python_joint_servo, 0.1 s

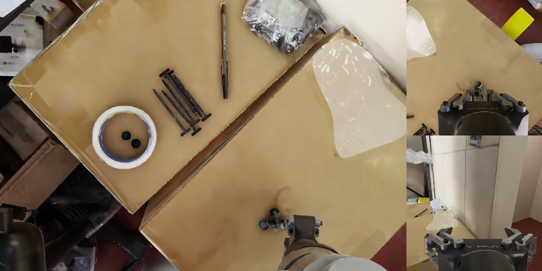R joints -105 57 71 134 42 -33 -22, 420 -342 180, 93 26 -28, 27 -96 1, 102. L joints 118 81 -70 -94 -88 35 38, 436 -17 106, 0 -13 -99, -100 4 -1, 22. Camera 593 151 720, -3 -7 -100, 2 -100 7
right.servo_j([-1.833, 1.000, 1.239, 2.331, 0.735, -0.581, -0.392])
right.gripper.move(0.102)
left.servo_j([2.064, 1.417, -1.221, -1.643, -1.533, 0.619, 0.671])
left.gripper.move(0.022)

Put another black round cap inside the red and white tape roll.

left.servo_j([2.094, 1.425, -1.217, -1.642, -1.538, 0.612, 0.636])
